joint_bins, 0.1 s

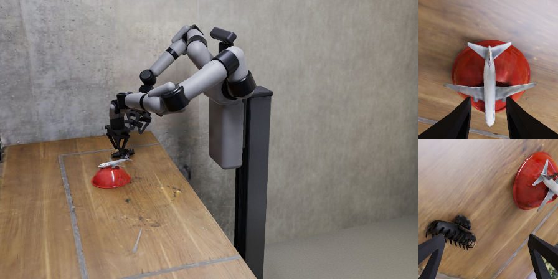R joints -54 104 -76 -121 -39 -30 -14, 337 -296 148, 32 38 -87, 57 66 49, 85. L joints -65 6 -73 -85 -25 -2 -80, 449 -136 131, 1 -1 -100, -31 95 -1, 34. Torso joints 706. Base. Camera 762 1706 836, -34 -88 -34, -93 36 0

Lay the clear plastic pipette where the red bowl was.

128 128 128 128 128 128 128 242 128 128 128 128 128 128 128 103 128 128 128 128
